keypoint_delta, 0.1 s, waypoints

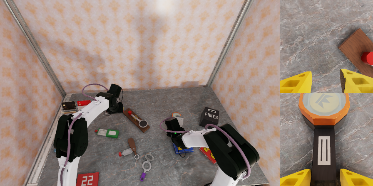R 214 787 439, 19 71 68, 97 -2 -24, 35. L -155 721 539, 3 92 40, 100 -5 4, 33. Camera 800, -1 72 69, 100 1 0

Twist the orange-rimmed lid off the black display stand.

R500497505493501501501503498 L500500500496501500505500501
